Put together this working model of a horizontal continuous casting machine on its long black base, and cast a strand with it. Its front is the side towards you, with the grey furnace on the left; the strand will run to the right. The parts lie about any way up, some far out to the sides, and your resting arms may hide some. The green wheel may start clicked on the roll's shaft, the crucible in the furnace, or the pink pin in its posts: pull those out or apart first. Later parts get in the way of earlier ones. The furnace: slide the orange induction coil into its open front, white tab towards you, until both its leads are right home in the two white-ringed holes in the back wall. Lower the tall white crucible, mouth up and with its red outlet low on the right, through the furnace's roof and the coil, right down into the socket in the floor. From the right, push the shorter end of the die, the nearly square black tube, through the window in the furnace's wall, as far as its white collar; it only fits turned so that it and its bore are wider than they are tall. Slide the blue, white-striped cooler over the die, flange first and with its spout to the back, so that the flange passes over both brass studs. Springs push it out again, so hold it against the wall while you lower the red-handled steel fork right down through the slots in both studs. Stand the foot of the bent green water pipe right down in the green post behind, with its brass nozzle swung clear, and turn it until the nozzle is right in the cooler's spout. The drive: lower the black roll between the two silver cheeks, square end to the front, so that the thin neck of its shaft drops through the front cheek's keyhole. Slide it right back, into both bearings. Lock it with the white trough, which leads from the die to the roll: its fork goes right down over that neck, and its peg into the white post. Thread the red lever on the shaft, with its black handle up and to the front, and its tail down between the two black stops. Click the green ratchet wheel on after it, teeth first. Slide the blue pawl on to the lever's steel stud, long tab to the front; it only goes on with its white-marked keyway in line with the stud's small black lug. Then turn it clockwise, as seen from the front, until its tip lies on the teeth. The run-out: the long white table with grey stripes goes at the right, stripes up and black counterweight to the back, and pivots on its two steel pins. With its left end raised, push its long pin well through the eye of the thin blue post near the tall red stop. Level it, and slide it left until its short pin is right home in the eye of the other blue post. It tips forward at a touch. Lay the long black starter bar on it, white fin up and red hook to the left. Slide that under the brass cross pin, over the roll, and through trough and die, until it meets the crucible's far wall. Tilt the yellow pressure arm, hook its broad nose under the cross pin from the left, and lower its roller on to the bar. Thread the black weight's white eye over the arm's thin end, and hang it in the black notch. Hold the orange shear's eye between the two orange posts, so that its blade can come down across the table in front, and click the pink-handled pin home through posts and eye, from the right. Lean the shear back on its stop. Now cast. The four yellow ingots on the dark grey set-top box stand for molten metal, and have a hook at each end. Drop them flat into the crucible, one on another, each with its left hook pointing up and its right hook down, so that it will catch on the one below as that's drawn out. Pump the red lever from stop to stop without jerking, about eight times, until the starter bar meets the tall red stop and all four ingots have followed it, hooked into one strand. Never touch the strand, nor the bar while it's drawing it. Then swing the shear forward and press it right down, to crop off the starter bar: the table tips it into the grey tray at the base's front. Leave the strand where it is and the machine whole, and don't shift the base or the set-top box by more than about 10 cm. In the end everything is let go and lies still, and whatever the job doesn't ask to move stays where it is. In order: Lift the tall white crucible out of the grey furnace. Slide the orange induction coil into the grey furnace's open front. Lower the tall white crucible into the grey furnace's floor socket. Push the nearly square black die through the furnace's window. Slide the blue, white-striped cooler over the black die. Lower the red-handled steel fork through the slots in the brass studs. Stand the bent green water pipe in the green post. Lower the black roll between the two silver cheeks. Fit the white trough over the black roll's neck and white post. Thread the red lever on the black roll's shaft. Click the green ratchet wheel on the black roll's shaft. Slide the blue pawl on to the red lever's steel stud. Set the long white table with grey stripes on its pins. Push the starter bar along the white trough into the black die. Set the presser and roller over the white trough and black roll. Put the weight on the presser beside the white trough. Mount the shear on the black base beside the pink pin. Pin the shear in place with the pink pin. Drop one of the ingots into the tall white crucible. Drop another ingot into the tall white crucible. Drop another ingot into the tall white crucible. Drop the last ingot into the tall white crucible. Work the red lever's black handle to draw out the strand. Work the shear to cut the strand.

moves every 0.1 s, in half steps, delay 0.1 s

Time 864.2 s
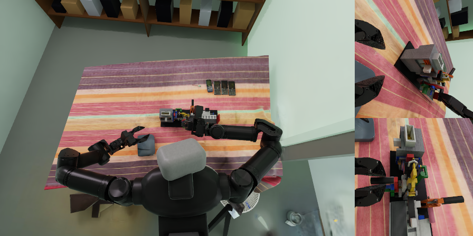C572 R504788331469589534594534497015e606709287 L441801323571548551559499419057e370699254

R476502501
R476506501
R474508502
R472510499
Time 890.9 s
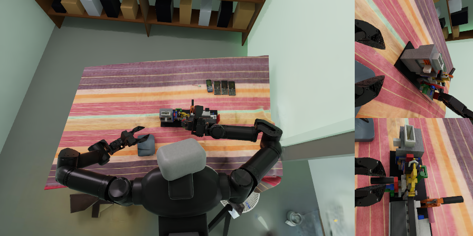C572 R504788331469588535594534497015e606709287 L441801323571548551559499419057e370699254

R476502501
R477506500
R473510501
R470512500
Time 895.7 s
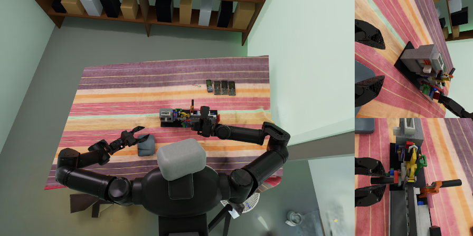C572 R514791331469589534594534497015e613706281 L441801323571548551559499419057e370699254

R507504500
R509506498
R504504499
hold
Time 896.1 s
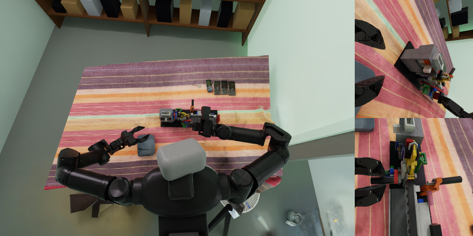C572 R516791331469588535594534497015e614706280 L441801323571548551559499419057e370699254

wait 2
R493496500
R486492501
R476486501
R468484501
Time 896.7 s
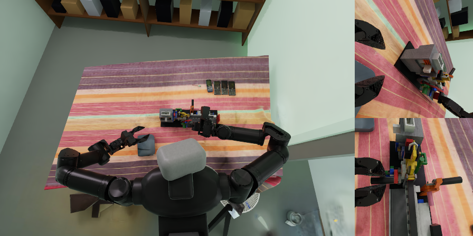C572 R515791331469589534594534497015e613706281 L441801323571548551559499419057e370699254

R473486501
R473492501
R470494500
R467494500
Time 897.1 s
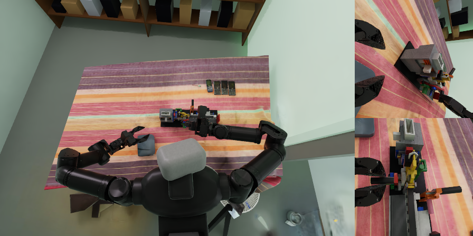C572 R509789331469588535594534497015e610708284 L441801323571548551559499419057e370699254

R477496500
R476500501
R473502501
R470502500
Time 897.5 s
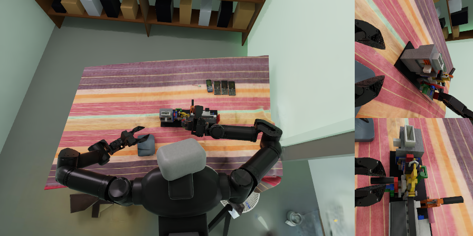C572 R504788331469588535594534497015e606710287 L441801323571548551559499419057e370699254

R476502501
R474506499
R473510501
R472512499
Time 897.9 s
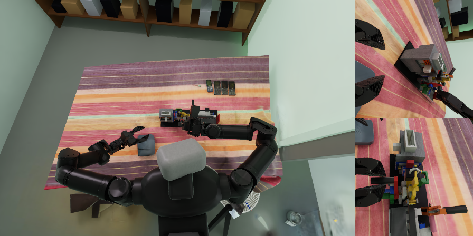C572 R499789331469588535594534497015e602712290 L441801323571548551559499419057e370699254

R477510500
R479512499
R477516500
R476518498
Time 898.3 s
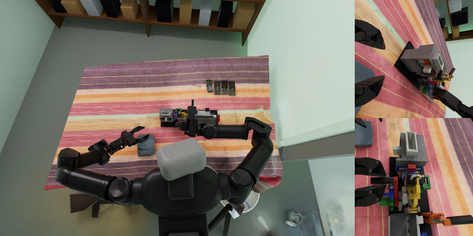C572 R494791331469588535594534497015e598714292 L441801323571548551559499419057e370699254

R482516499
R482518499
R482522499
R483520498
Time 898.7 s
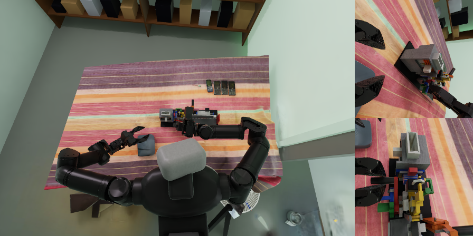C572 R491795332469588535594534497015e594717293 L441801323571548551559499419057e370699254

R490512497
R496504498
R502496499
R506490498
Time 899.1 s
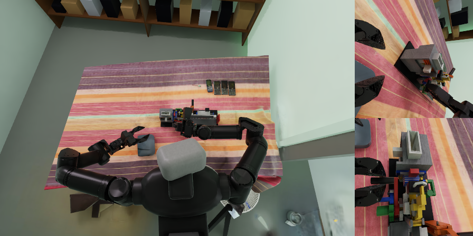C572 R489797332469588535594534497015e593718293 L441801323571548551559499419057e370699254

R510484497
R513482498
R517480499
R522480499
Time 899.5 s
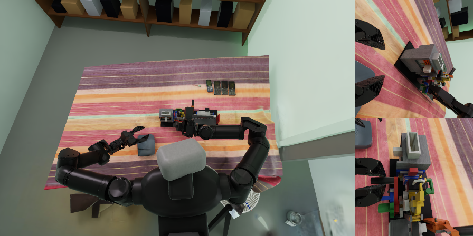C572 R491794331469588535594535497015e595717292 L441801323571548551559499419057e370699254

R518482501
R520484500
R524484499
R524486499
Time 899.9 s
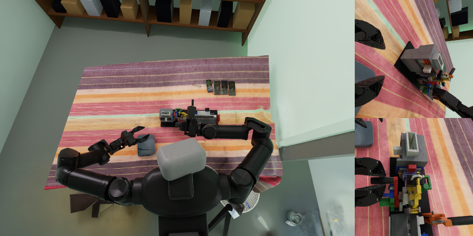C572 R495791331469588534594534497015e599714291 L441801323571548551559499419057e370699254

R526490501
R526490501
R526492501
R527494499
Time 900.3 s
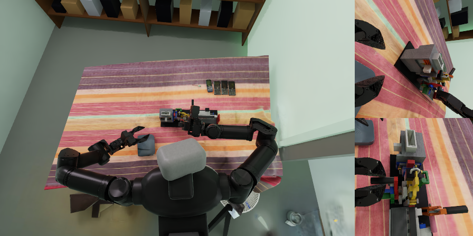C572 R500789331469588534594534497015e603711289 L441801323571548551559499419057e370699254

R528496501
R527498499
R516498501
R516500501
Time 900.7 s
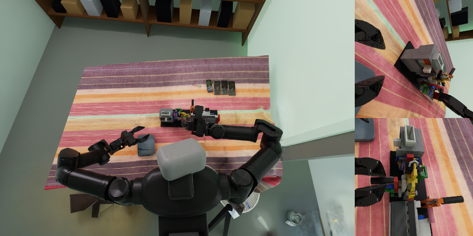C572 R505788331469588534594534497015e607709286 L441801323571548551559499419057e370699254

R517502499
R520502500
R517502499
R512502499
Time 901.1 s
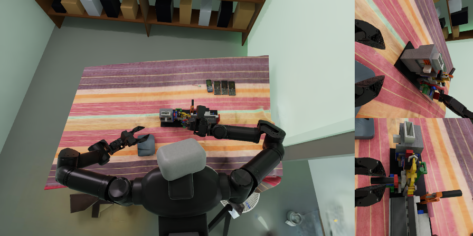C572 R509788331469589534594534497015e609708284 L441801323571548551559499419057e370699254

R510502500
R510504500
R510504500
R509504498
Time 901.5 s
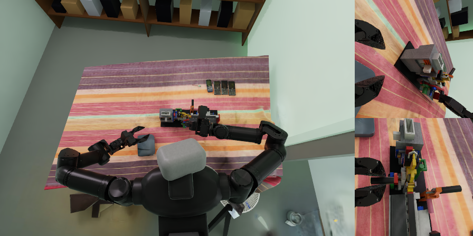C572 R511789331469589534594534497015e611707283 L441801323571548551559499419057e370699254

R509504498
R509504498
R507504500
R506502501
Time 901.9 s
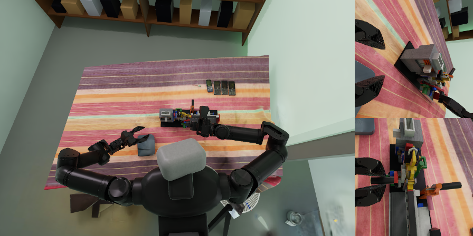C572 R513790331469589535594534497015e612707282 L441801323571548551559499419057e370699254

R507504500
R507504500
R509506498
R507506500
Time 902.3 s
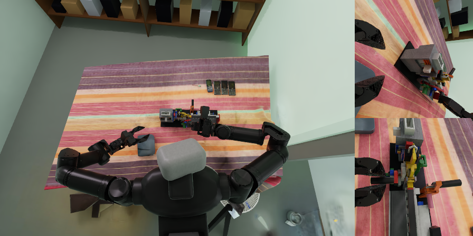C572 R514790331469588535594534497015e613706281 L441801323571548551559499419057e370699254

R510506500
R510506500
R506504501
hold
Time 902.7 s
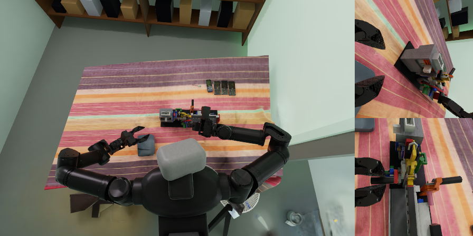C572 R516791331469588534594534497015e614706280 L441801323571548551559499419057e370699254

hold
hold
R500500500500500500514
R500500500500500500514
R500500500500500500512
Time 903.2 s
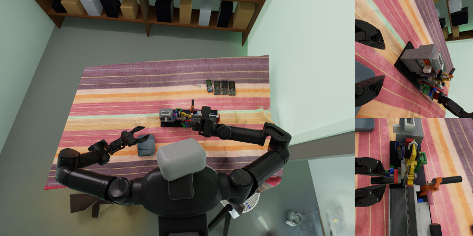C572 R516791331469588534594534497019e614706280 L441801323571548551559499419057e370699254

R499500498501500502505
hold
R499500496
R498500497
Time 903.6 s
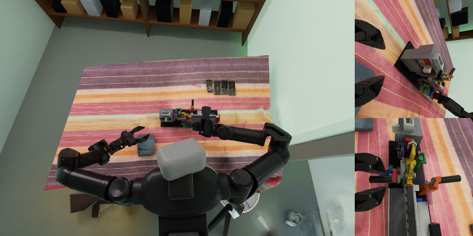C572 R516791331469588535594535497027e614706279 L441801323571548551559499419057e370699254

R498500497
R498500497
R498500497
R498500497
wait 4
R504490495
R507480492
R510472493
R508474497
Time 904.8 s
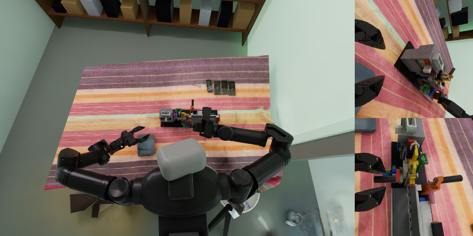C572 R517790329468588534594535497027e615705278 L441801323571548551559499419057e370699254

R508476507502500496505
R507474515502500493505
R504468522505500494500
R505468519506500495500
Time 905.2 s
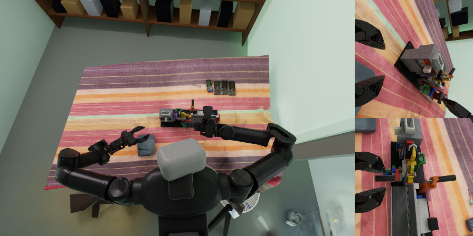C572 R519785330471589535595532497031e616703278 L441801323571548551559499419057e370699254

R506468518504500495500
R505478514
R501482524505500496500
R500490530505500494500
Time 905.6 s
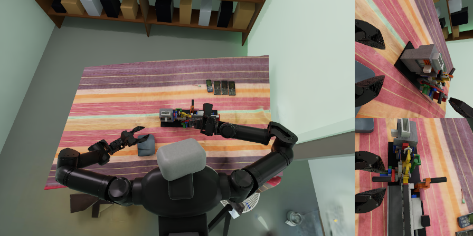C572 R520781332474589537596529498031e616701280 L441801323571548551559499419057e370699254

R499488536506500491500
R499488536504502492500
R499488536505502494500
R501490534505500494500
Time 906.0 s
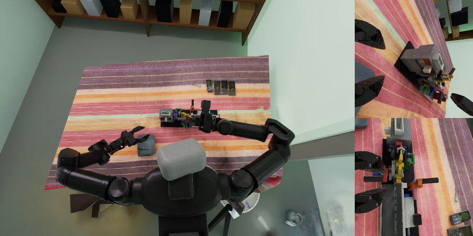C572 R520779338479590539597524498031e613701283 L441801323571548551559499419057e370699254

R501488534504500492500
R501490527505502494500
R499488528505500494500
R500492530504500492500
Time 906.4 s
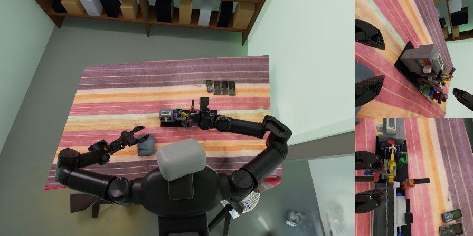C572 R520778343483589541598520498031e610701287 L441801323571548551559499419057e370699254

R499488536505502494500
R501488534505502494500
R501488534504500492500
R499488536504500492500
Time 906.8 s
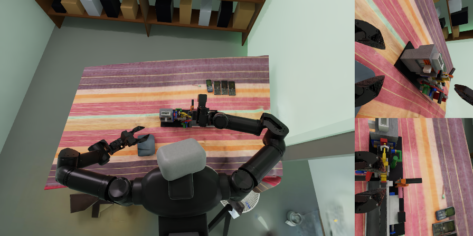C572 R520777349488589543599515498031e607701290 L441801323571548551559499419057e370699254

R501488534505502494500
R501490527504502495500
R501490524504500495500
R500490523504500495500
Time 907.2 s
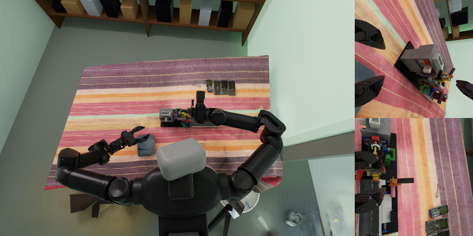C572 R520776354492589545599510498031e604700293 L441801323571548551559499419057e370699254

R501490524504500495500
R500492523504500495500
R501492522504502495500
R501494517e490484513
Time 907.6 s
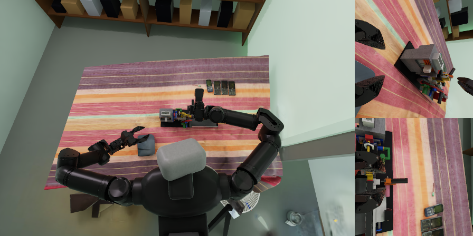C572 R520775358495588547600507498031e602699295 L441801323571548551559499419057e370699254

R501494514502500496500e491482512
R502494516
R501494514502500496500
R501494512
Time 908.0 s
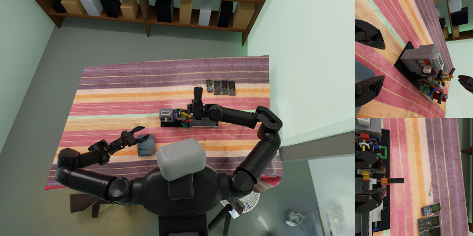C572 R520774360497588547600505498031e600697297 L441801323571548551559499419057e370699254

R498494511
R501496512502500496500
R500494513
R500494513
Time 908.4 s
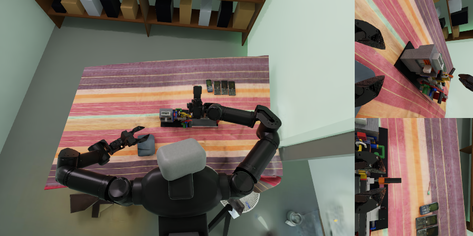C572 R520774362498588548600503498031e599697298 L441801323571548551559499419057e370699254

R502494513503502498500
R500494513
R500496513502500496500e490484510
R502496513e490480510
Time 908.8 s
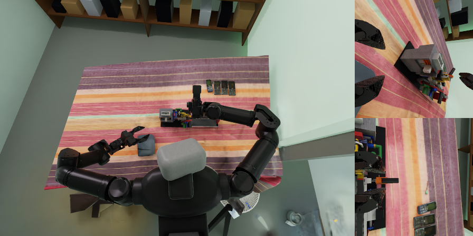C572 R520773364500587549600502498031e598696299 L441801323571548551559499419057e370699254

R501492512
R500494507
R498496504
hold
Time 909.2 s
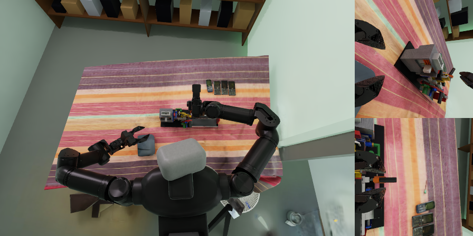C572 R520773365501587549600501498031e597694300 L441801323571548551559499419057e370699254

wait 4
R501508504
R500516510
R500522510
R502522506
R501520504
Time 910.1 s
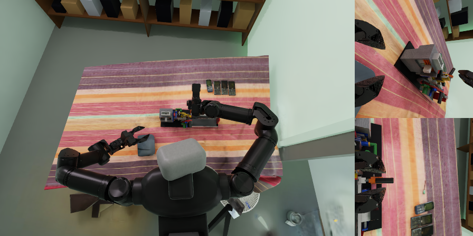C572 R520775367501587550600501497031e596695301 L441801323571548551559499419057e370699254

R501518504
R501516504
R501516504
R500514503
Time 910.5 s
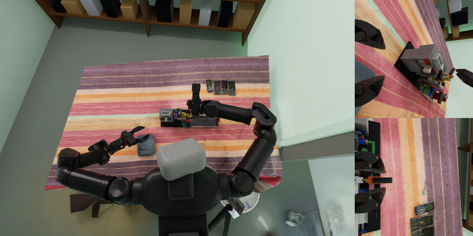C572 R521778369501587550600501497031e595696301 L441801323571548551559499419057e370699254

R500512500
R501510502
R501512502
R500512503
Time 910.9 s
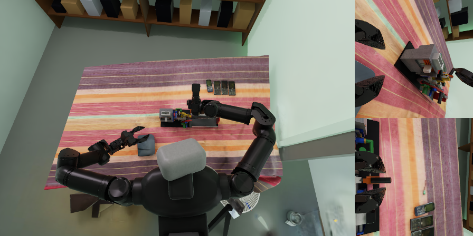C572 R521779370501587550600501497031e594697301 L441801323571548551559499419057e370699254

R498512501
R498512501
R501512502
R501512502
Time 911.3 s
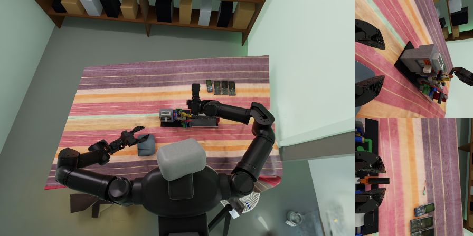C572 R520781371501587550600501497031e594697302 L441801323571548551559499419057e370699254

R501512502
R500512500
R501512502
R500510500
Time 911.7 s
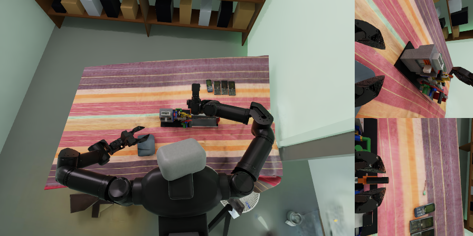C572 R521782371501587550600501497031e593698302 L441801323571548551559499419057e370699254

R499506498500500500469
R498504497500500500469
R500504497500500500477
R500504497500500500486
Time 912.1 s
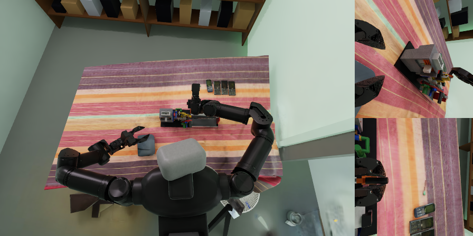C572 R521783372501587550600501497015e593698302 L441801323571548551559499419057e370699254

R499504496500500500486
R500504497499500498486
R500504497
R500504497
